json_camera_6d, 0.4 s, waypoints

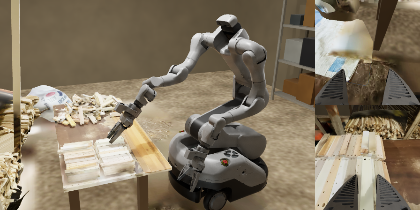R -266 190 1771, -63 78 5, -33 -33 88, 53. L 158 452 1775, -43 90 8, -46 -29 84, 119. Base. Camera 869, 0 -94 -34
{"right": {"position": [-0.266, 0.190, 1.771], "rotation": [-0.705, -0.537, -0.464, -0.332, -0.328, 0.884], "gripper": 0.053}, "left": {"position": [0.158, 0.452, 1.775], "rotation": [-0.774, -0.328, -0.541, -0.461, -0.293, 0.837], "gripper": 0.119}, "base": [0.000, 0.000, 0.000]}

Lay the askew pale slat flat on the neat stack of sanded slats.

{"right": {"position": [-0.267, 0.175, 1.764], "rotation": [-0.700, -0.547, -0.460, -0.329, -0.324, 0.887], "gripper": 0.062}, "left": {"position": [0.159, 0.452, 1.775], "rotation": [-0.774, -0.327, -0.541, -0.461, -0.293, 0.837], "gripper": 0.119}, "base": [0.000, 0.000, 0.000]}
